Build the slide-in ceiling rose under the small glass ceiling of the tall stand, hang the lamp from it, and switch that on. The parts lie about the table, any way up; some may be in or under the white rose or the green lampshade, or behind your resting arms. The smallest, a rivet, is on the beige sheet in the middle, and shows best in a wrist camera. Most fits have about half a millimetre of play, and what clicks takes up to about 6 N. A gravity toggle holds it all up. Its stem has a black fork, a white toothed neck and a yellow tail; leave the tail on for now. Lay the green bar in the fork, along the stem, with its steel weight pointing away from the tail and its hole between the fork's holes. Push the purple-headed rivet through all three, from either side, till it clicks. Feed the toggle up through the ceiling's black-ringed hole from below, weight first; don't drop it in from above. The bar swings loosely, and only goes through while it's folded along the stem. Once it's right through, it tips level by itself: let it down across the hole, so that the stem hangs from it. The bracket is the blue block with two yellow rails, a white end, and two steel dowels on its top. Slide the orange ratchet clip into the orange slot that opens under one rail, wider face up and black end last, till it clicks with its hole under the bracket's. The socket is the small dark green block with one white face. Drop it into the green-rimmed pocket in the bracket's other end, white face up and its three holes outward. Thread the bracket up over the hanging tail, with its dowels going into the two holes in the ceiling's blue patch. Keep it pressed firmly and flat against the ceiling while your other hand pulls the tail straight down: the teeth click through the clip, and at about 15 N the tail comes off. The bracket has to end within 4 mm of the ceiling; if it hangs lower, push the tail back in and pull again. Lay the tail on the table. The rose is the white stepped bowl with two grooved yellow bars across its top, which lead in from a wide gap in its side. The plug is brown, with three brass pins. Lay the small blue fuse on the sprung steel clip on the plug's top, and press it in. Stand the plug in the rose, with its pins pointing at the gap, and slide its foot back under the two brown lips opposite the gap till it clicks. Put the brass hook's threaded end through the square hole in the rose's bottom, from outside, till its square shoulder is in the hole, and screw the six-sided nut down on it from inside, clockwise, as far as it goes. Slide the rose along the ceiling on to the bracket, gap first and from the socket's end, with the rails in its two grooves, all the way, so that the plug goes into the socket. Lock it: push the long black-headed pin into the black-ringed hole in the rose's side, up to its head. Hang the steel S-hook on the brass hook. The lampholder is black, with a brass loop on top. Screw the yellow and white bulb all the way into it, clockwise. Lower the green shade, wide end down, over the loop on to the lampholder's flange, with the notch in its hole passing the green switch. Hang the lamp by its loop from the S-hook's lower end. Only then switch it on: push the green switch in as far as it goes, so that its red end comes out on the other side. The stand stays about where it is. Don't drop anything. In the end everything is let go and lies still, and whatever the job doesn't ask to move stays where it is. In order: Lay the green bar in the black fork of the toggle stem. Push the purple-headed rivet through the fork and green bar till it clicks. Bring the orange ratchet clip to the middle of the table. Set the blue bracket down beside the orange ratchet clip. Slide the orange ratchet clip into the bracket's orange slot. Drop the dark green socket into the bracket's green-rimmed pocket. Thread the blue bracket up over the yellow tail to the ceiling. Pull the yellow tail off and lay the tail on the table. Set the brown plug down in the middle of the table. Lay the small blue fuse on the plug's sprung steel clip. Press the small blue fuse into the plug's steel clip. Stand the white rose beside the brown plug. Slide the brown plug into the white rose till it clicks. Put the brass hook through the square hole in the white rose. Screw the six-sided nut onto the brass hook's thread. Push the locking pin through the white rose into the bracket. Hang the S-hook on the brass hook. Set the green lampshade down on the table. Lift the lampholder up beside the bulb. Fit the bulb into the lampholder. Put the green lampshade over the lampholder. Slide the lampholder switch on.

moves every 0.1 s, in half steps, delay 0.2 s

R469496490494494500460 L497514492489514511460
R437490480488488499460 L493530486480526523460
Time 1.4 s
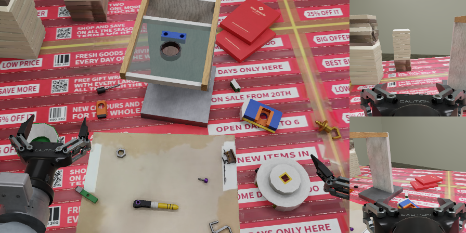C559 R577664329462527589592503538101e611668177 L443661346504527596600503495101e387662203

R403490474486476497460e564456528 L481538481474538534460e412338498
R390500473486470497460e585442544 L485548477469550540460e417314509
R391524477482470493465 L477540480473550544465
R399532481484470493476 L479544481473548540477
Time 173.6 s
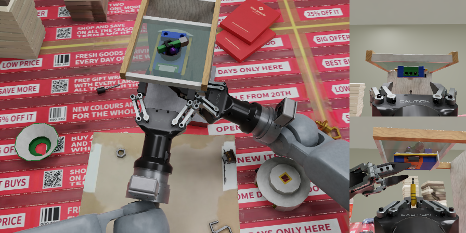C559 R498655360410466525527500596010e617654271 L499639358518471594598499481080e400652262

L498520500
L498520502
L498522502
L498522502
R516516497497498486491 L498522502
R532532494496498472491 L498522502
R552540495495498458491 L498522502
R555546490491498449491 L498518502
R561546488491498447491 L498510500
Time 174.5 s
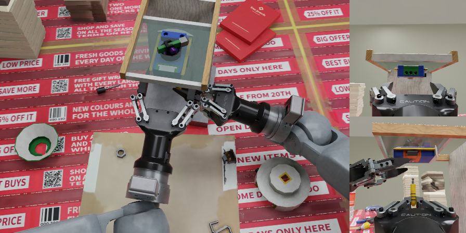C559 R503663360404485525525499597010e622648269 L499640358518472594598499481080e400653262

R559544486493496449491e538450476 L498506500
R557546486493494449491e525460484
R559544490491494449491
R561542492491494447491
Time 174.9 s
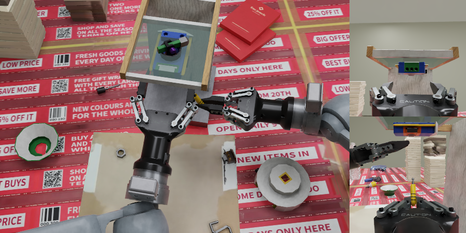C559 R517675357406524523523497597010e631637265 L498641359517473595598499482080e400653262

R561544492491494447491
R559546492491494449491
R559548490491494449491
R559548490491494449491
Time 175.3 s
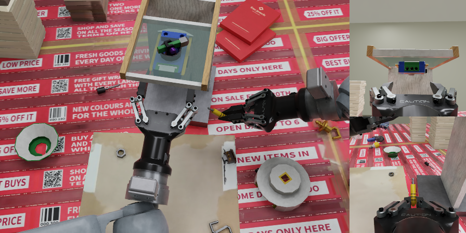C559 R528685356419556517518497598010e632630266 L498642359518473595598499482080e400653262

R557546492491492449491e482482533
R553544491491492451491e476486537
R550540495491494455491
R540532497492496467491
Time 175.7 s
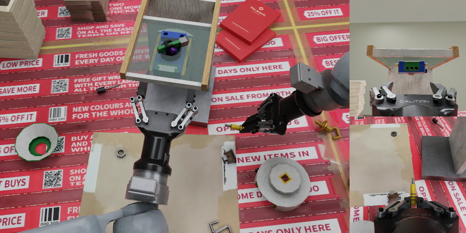C559 R542696353445583508512498599010e630625271 L498642359518473595598499482080e400653262

R526522500496498476491
R516510499499498488491
hold
hold
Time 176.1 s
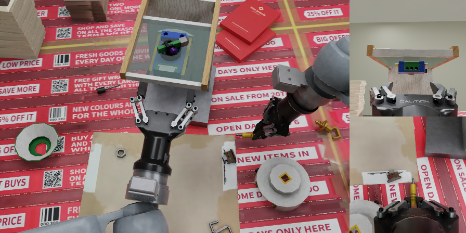C559 R549703352465594503509500600010e626623277 L498642359518473595598499482080e400653262

hold
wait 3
R498512500500498498491
R498526498500496496491
R498528498
